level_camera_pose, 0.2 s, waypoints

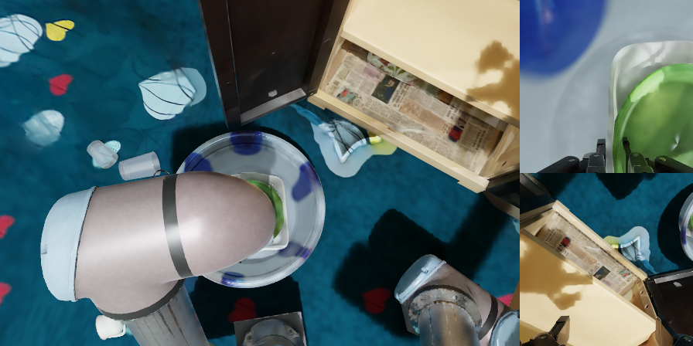R 463 479 237, -10 88 46, -99 -3 -17, 87. L -120 1050 142, 19 98 1, 98 -19 9, 19. Camera 1101, 0 97 25, 100 0 0
R616620309490588546401497483087 L470763285519598501598481509019

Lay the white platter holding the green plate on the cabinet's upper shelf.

R616620309490588546401497483088 L471755286530595502595470509000
